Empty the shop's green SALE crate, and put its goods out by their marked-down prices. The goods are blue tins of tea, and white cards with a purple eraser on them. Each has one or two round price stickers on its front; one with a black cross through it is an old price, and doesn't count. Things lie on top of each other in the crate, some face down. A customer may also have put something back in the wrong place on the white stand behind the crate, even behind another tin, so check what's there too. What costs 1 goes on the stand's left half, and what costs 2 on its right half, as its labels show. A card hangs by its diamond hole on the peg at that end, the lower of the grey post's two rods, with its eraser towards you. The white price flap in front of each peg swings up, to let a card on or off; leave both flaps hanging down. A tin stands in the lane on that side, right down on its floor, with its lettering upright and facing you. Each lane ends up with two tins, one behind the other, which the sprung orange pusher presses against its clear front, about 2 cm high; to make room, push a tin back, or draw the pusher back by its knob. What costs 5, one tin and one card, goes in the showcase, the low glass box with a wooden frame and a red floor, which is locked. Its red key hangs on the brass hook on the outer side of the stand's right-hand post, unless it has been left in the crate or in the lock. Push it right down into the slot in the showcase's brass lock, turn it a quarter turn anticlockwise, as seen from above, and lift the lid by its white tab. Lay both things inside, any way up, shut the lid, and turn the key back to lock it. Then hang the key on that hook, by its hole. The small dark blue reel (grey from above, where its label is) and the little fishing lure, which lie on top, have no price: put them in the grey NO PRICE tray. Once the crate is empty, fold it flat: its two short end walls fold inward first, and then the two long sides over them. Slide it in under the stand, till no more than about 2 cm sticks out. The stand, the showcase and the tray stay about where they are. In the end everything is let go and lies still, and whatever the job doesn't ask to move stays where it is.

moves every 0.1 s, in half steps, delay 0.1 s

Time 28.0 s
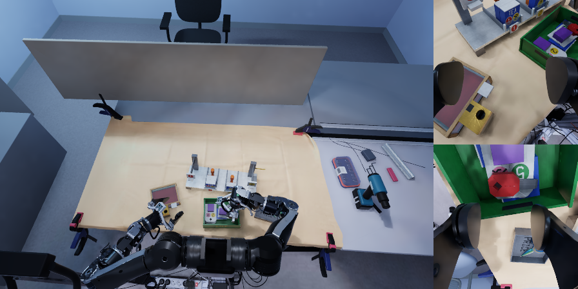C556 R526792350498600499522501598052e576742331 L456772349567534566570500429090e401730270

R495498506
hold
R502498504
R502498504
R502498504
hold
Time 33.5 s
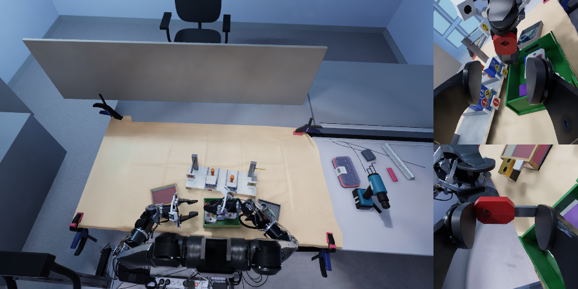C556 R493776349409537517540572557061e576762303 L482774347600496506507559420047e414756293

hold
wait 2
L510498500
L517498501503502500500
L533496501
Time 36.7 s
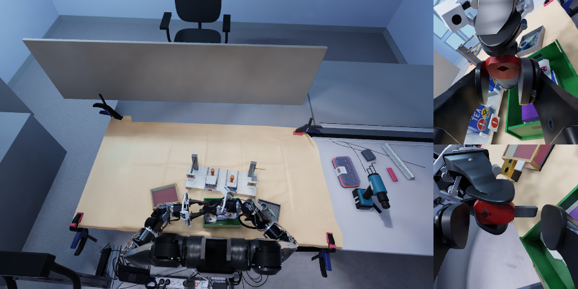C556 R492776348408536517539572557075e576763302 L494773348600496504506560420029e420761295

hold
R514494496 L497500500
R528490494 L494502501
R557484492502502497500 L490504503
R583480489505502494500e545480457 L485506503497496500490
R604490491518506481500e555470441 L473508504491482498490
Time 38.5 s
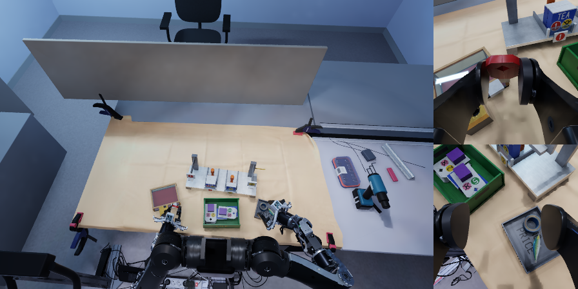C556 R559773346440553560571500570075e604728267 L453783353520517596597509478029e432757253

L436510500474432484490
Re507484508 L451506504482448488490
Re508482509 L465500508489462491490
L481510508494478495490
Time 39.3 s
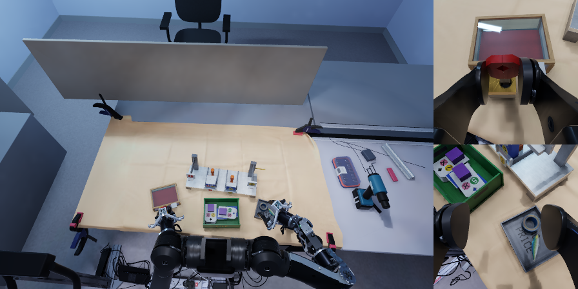C556 R559772346440553561571500570075e605726267 L439789352476538589597500526029e446765254

hold
hold
hold
L500508503498500499490
L499516504
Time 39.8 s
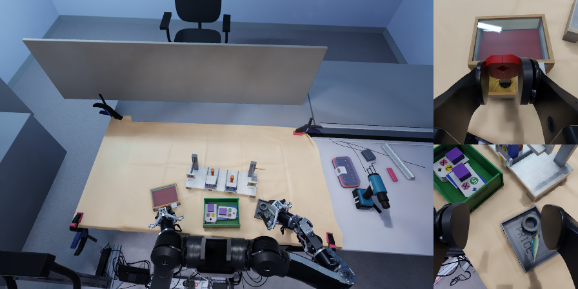C556 R559772346440553561571500570075e605726267 L440789353476538589597500526029e446765254

L498518503497500500490
L499516502
L499512502
L500512500
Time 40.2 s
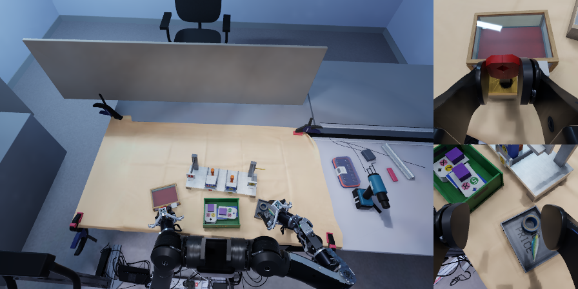C556 R559772346440553561571500570075e605726267 L439792353476539589596500526029e447766255

L502510501
L501510498
L501506498
hold
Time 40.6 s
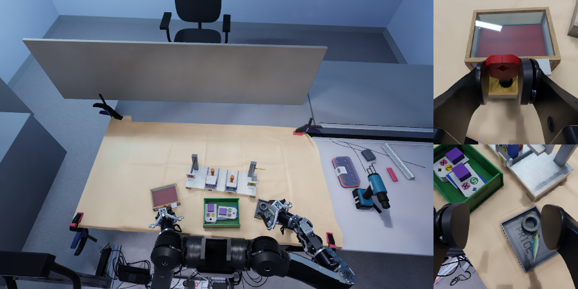C556 R559772346440553561571500570075e605726267 L439793353476538589596500526029e447766255

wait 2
L501510498
L500518500
L501518498
L502510501
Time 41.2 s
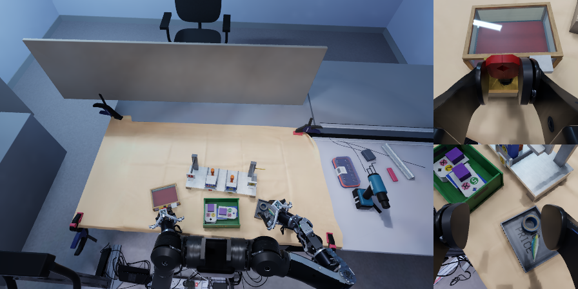C556 R559772346440553561571500570075e605726267 L439796353476539589597500526029e447766255

L502504501
hold
hold
hold
L499500502500500500528
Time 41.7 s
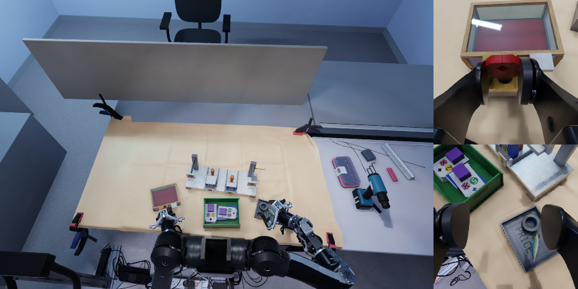C556 R559772346440553561571500570075e605726267 L439797353476539589596500526029e448766255

L499500502500500500528
L500500500500500500518
hold
hold
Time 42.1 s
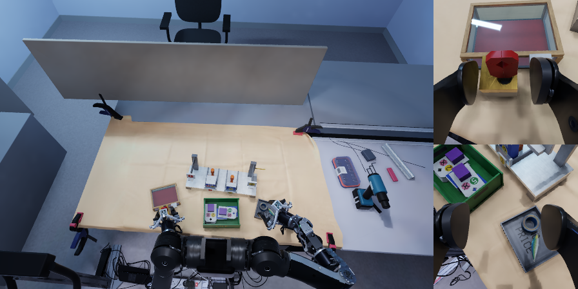C556 R559772346440553561571500570075e605726267 L439797353476539589596500526055e447766255

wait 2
L500498500498510499500
L501498498497518500500
L495490496496536502500
L495486496493554502500
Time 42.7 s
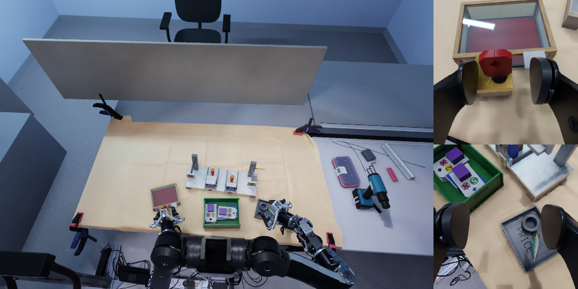C556 R559772346440553561571500570075e605726267 L441797353486540590599497516055e443764255

L488484496494564508500
L488486496494570508500
L485494496493570509500
L484496498493570512500
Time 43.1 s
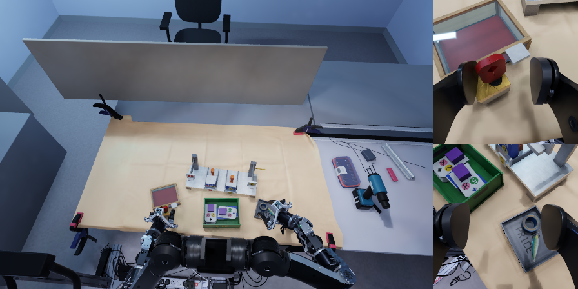C556 R559772346440553561571500570075e605726267 L443794353528543586595496470055e424754258

L484498500494572511500
L486498502496572512500
L485498509497570513500
L488498511498568512500
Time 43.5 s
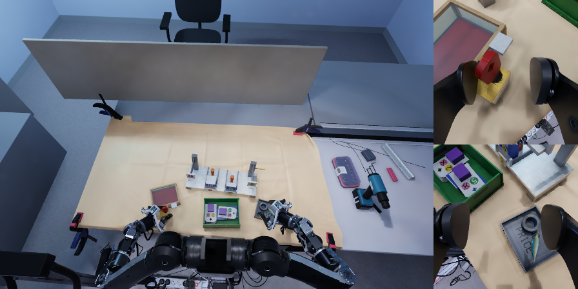C556 R559772346440553561571500570075e605726267 L443795350565549558568497427055e408744272

L486494517503558510500e462460603
L488492521505548507500e462442605
L482492516504536511500
L480486525505524509500
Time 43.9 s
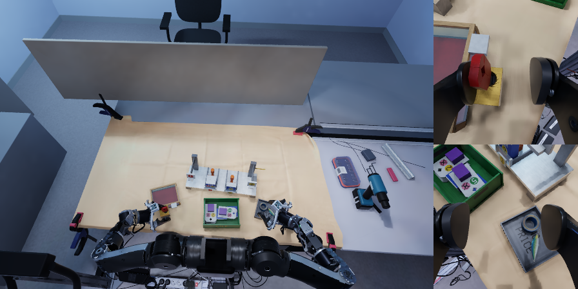C556 R559772346440553561571500570075e605726267 L443797348581552527533496406055e402738289

L491486521505512504500
L492492514505504504500
L494492511
L496498502
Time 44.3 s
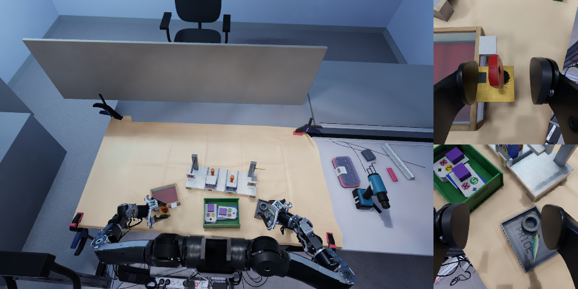C556 R559772346440553561571500570075e605726267 L442795351582553521526499403055e401735295

hold
hold
hold
hold
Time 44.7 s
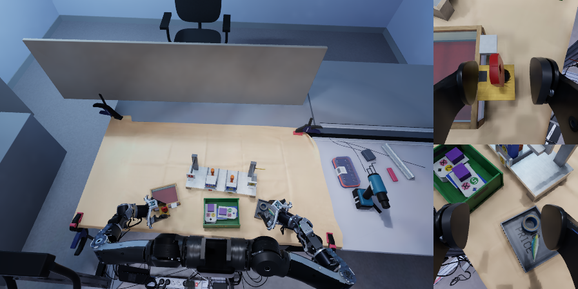C556 R559772346440553561571500570075e605726267 L442795351582553521526499403055e401734295

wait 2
L498500503500498500460
L495500503500498500460
L498500503500500500460
L498502503500500500478
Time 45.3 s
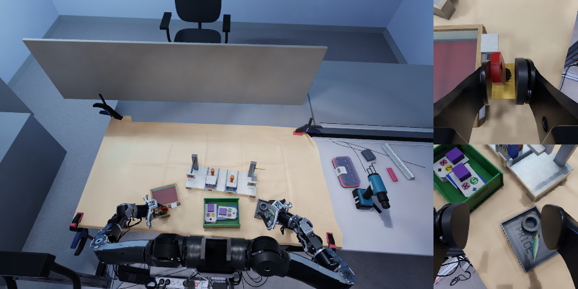C556 R559772346440553561571500570075e605726267 L441795352582553522526499404015e400734295

L500500500500500500494
L502500501500500500494e496492505
L502500501500492500494
L499500502500484500494
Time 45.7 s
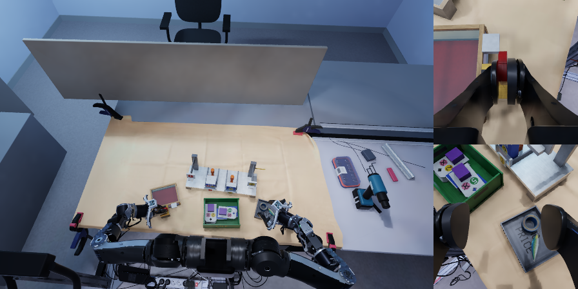C556 R559772346440553561571500570075e605726267 L441795352582553523527499404007e400733295

L499500502502466501494
L499502502502452501494
L497504495499446502494
L493504492497444500494
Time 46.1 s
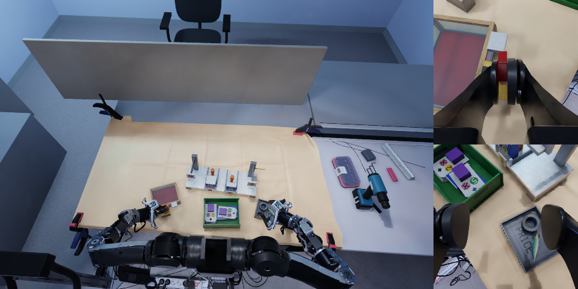C556 R559772346440553561571500570075e605726267 L442795353573552544551500414007e398729292

L493502492497444500494
L495504491494446501494
L496504492494446501494
L498502493497444500494
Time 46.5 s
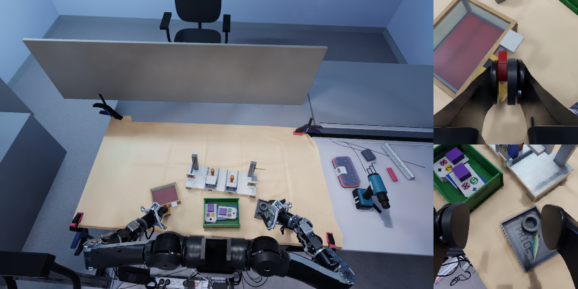C556 R559772346440553561571500570075e605726267 L441795353550553569581500441007e397725289

L497502495498444499494
L498504496498444499494
L500504497498444499494
L500504497500444497494
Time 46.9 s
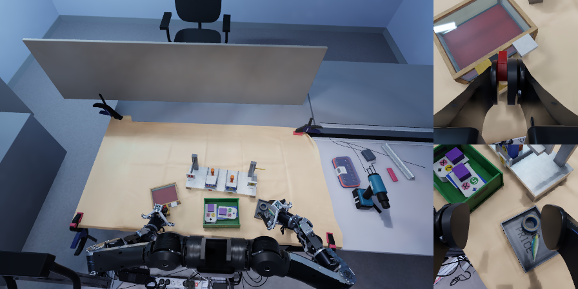C556 R559772346440553561571500570075e605726267 L440794353519553583597501477007e399731285

L501504498500452497494
L502506497498460496494
L500506490501456493494
L502508488501452493494
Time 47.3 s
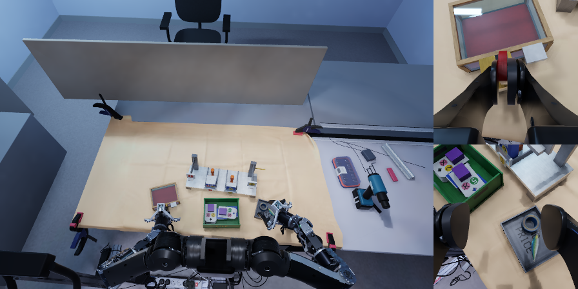C556 R559772346440553561571500570075e605726267 L439795354494554584600502506007e409747275

L503506490501458493494e619588444
L505504494501468493494
L505506497501484493494
L507506498499492494494
